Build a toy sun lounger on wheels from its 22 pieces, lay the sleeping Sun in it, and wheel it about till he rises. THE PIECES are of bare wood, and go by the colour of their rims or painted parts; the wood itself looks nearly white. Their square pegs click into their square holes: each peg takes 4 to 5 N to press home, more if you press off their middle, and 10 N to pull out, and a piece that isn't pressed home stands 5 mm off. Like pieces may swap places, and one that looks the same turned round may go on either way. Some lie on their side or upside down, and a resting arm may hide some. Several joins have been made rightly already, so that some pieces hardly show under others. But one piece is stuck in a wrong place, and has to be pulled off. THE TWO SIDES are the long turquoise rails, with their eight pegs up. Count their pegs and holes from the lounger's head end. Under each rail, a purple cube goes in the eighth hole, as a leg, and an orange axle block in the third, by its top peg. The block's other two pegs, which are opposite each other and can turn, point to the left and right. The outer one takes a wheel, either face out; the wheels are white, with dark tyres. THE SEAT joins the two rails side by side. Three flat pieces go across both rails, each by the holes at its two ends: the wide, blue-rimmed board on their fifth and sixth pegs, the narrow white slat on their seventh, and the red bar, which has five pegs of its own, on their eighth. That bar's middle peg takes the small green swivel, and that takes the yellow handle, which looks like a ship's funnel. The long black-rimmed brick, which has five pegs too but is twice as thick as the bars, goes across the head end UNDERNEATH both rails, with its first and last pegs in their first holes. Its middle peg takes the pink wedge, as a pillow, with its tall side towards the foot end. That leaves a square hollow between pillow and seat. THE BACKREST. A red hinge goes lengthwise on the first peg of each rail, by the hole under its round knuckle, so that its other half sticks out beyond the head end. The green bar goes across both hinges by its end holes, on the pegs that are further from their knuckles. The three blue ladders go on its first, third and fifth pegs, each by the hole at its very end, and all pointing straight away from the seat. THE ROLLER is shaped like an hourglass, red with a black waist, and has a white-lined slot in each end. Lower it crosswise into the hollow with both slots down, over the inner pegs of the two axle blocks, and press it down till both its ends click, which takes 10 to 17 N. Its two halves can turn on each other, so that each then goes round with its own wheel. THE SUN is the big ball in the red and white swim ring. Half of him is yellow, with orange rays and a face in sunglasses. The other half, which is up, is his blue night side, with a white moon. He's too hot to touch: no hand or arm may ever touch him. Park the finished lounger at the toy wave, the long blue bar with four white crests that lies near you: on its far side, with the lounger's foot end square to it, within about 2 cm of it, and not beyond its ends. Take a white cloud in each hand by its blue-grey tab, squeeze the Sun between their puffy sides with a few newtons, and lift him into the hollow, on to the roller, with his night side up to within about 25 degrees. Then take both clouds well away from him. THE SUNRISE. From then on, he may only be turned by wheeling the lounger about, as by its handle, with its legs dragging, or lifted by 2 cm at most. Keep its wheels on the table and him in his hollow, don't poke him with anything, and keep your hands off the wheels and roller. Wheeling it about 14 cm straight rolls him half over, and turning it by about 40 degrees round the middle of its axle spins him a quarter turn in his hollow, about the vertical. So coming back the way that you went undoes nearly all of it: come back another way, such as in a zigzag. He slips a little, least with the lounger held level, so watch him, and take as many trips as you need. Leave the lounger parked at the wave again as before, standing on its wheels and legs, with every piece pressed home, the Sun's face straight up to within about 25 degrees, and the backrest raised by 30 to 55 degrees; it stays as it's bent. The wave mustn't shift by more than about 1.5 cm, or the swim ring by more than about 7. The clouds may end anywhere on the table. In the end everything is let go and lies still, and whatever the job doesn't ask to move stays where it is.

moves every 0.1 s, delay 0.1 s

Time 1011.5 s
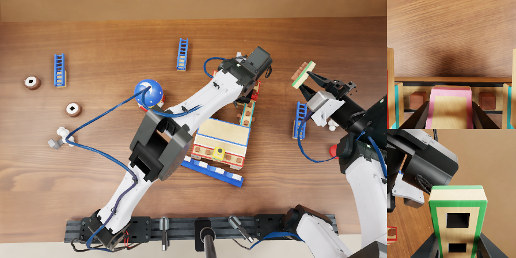C572 R564632330440512579541420543031 L532686346508593535596502473031

hold
L500497499500500499490
L501495499500499499490
L501494499
L502493500
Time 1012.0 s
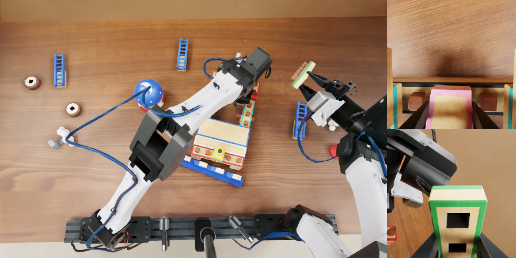C572 R564632330440512579541420543031 L532687346508593535597502474031

L502493500
L502493500
L502493500
L502493500
L502493500
L502493500
L502493500
L502493500
L502494501
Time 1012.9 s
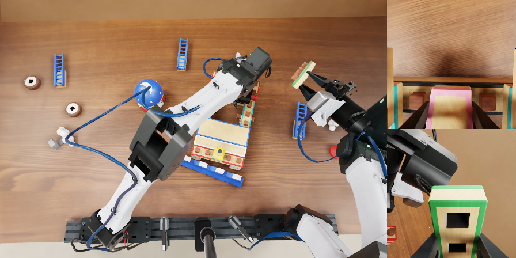C572 R564632330440512579541420543031 L532686346508593535597502475031

L502496501
L503499502
L502499503
L502499503
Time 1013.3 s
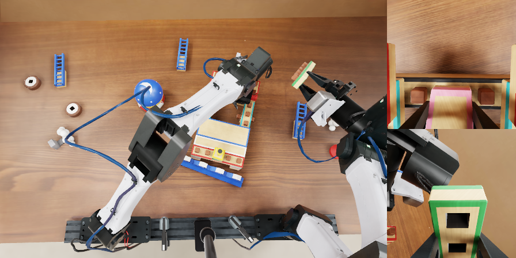C572 R564632330440512579541420543031 L531686345507594535597502474031

L502499503
L502499503
L502499503
L502499502
L501499502
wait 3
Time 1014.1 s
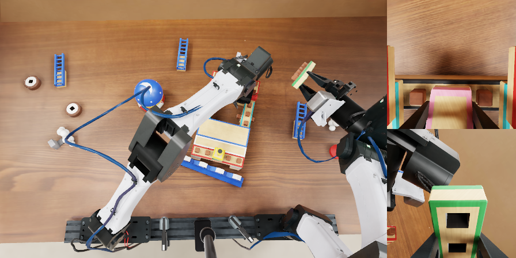C572 R564632330440512579541420543031 L532685345508593535597501474031

L499500502
L499500504
L499501503
L499503501
L497507499
L497507499
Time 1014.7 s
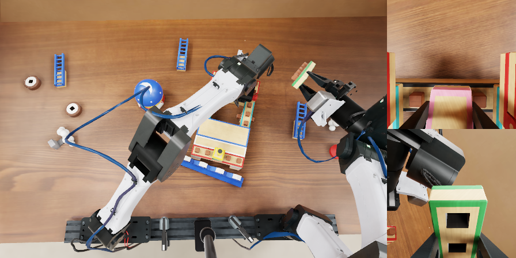C572 R564632330440512579541420543031 L533683346509593536597500474031

L497507499
L497507499
L497507499
L497507499
L497507499
L497506499
L497506499
L498506499
L498506499
L499506499
L499506499
L499505499
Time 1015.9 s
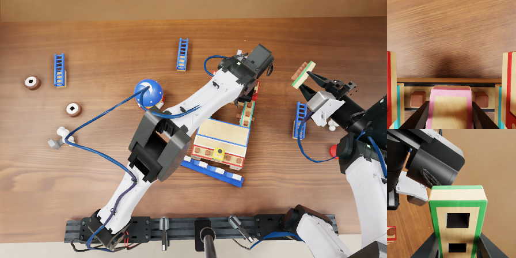C572 R564632330440512579541420543031 L532684346509593536597501474031

L499503499
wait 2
L498501499
L498501498
L498501498
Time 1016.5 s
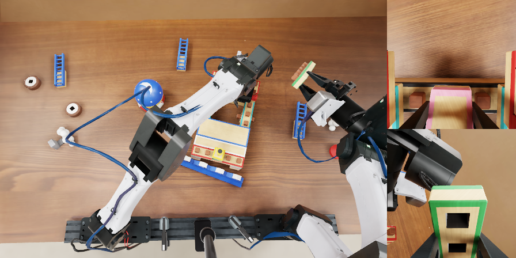C572 R564632330440512579541420543031 L532685346508593535597501474031

hold
L500497500
L500497500
L500497499
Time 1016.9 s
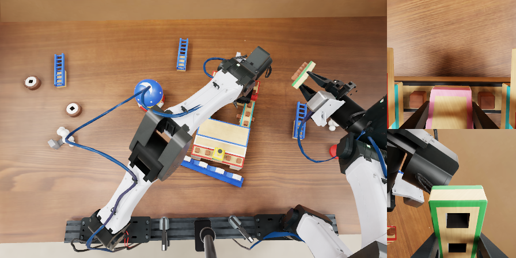C572 R564632330440512579541420543031 L532686346508593535597501474031

L501495499
L501495499
L501494499
L500495499
L500495500
L500495500
L500494500
L501495500
L502494499
L504492498
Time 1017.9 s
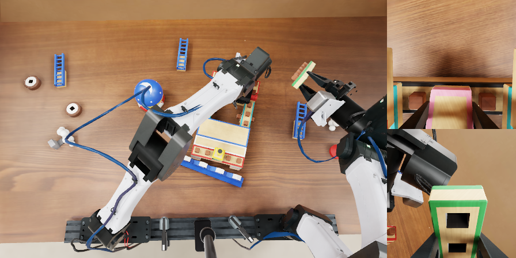C572 R564632330440512579541420543031 L532686346508593535597501474031

L503495499
L503496501
L503497501
L502498500
L502498500
L502498500
L502498500
L502498500
L502498500
L502498500
L502498500
L501498500
L501499500
L501498500
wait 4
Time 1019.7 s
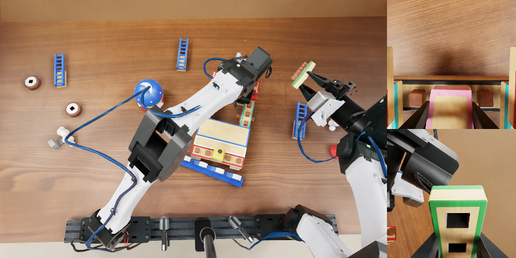C572 R564632330440512579541420543031 L532686345508593535597501474031

hold
L499500503
L499500504
L499500504
L499500504
L498500504
L498500504
L499500503
L500500503
L500500502
L500500502
L500501502
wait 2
L500502501
L499502501
L499502501
L499502500
L499502500
L500502500
L500502500
hold
L499502499
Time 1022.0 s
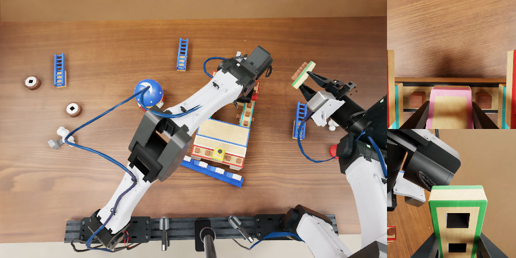C572 R564632330440512579541420543031 L532685346509593535597501474031

L499503499
L499503499
L499503499
L500499498
L500495498499499500490
L500495498
L501496499
L501499498
L501499498
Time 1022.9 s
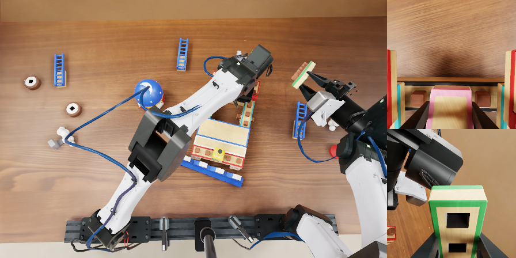C572 R564632330440512579541420543031 L532684346509593535597501474031

L500499498
L501499498
hold
hold
hold
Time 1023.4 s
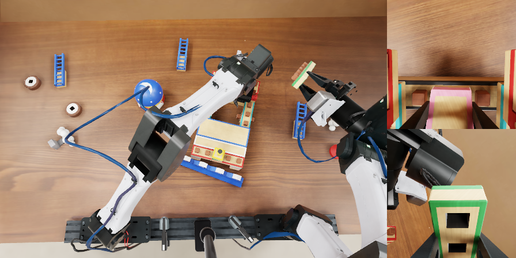C572 R564632330440512579541420543031 L532684346508593535597501474031

hold
hold
L501503499
L500506499
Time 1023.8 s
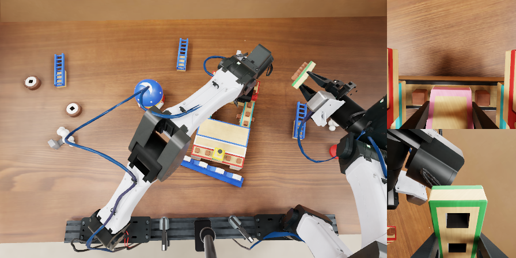C572 R564632330440512579541420543031 L532684346508593535597501475031

L500506499
L500506499
L499506498
L499506498
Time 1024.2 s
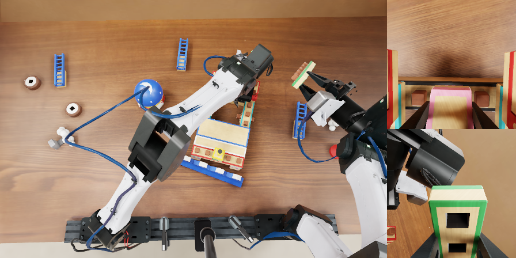C572 R564632330440512579541420543031 L532684346509593535597500475031

L499506498
L499506498
L498507498
L497507497
L498505497
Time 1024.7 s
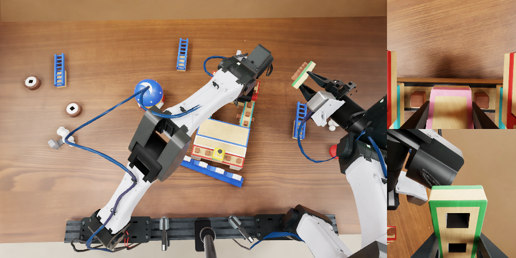C572 R564632330440512579541420543031 L532684346509593536597500475031

L499502499
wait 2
L500501500
L500502500499500501490
L500503499
L500504500
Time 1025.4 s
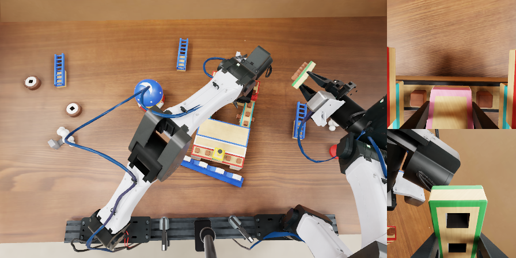C572 R564632330440512579541420543031 L532685346508593535597501475031

L501505501
L500506500
L500506500
L500506500
L500506500
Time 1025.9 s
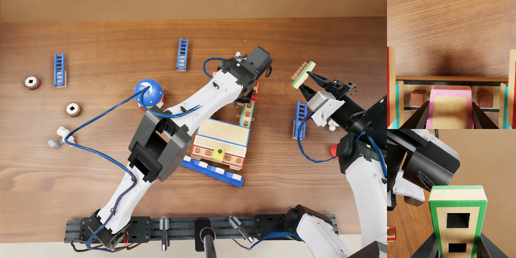C572 R564632330440512579541420543031 L532685346508593535597501475031

L500506500
L499506500
L499506500
L500505500
L500503500
L500503500
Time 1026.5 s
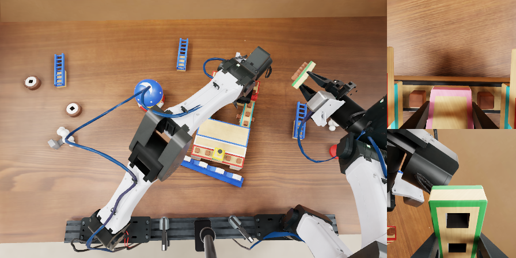C572 R564632330440512579541420543031 L532686346508593535597501475031

L500502500
hold
L500498500
L500498500
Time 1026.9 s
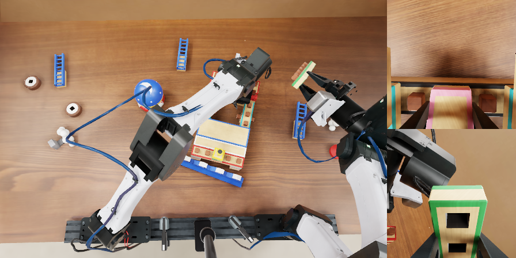C572 R564632330440512579541420543031 L532687346507594534597502475031

L500498500
L501498500
L501498500
L501498500
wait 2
L500502500
L500505500501500499490
L500505500
L499508499
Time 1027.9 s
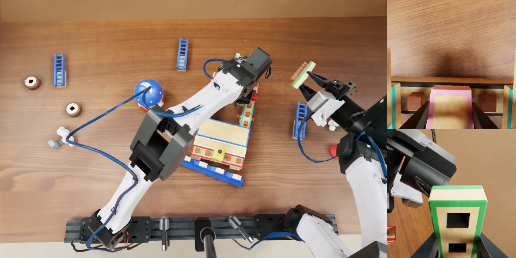C572 R564632330440512579541420543031 L532687346507594534597501475031

L498509498
L498511497499500500490
L498510497
L498509497
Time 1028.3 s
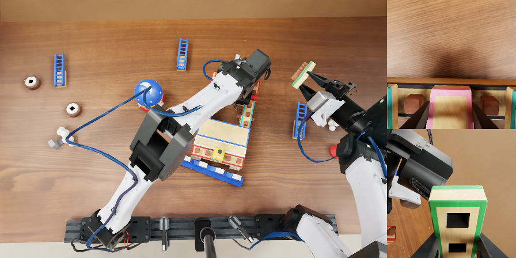C572 R564632330440512579541420543031 L532689346508594535597501475031

L498509497
L498509497
L498509497
L498509497
L497509497
L497509497
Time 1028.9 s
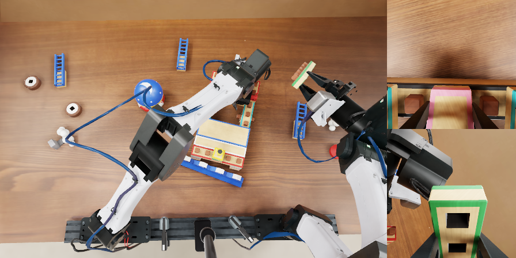C572 R564632330440512579541420543031 L532689346508593535597501475031

L497509497
L498509497
L498509497
L498509497
L497509497
L497509497
